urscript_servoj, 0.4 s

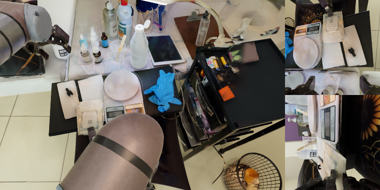R joints 145 -36 130 -251 -124 -71, 331 142 24, 89 31 -34, -35 -3 -94, 16. L joints 78 -80 99 -113 -109 -12, 559 230 213, 0 -34 -94, 1 94 -34, 87. Camera 73 -1 752, 49 -8 -87, -9 -100 4
servoj([2.5311, -0.6276, 2.2770, -4.3721, -2.1595, -1.2329]) # right
rq_move(209) # right
servoj([1.3586, -1.3950, 1.7252, -1.9669, -1.9079, -0.2059]) # left
rq_move(1) # left

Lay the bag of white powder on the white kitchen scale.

servoj([2.4710, -0.8182, 2.3490, -4.2680, -2.1044, -1.2612]) # right
rq_move(244) # right
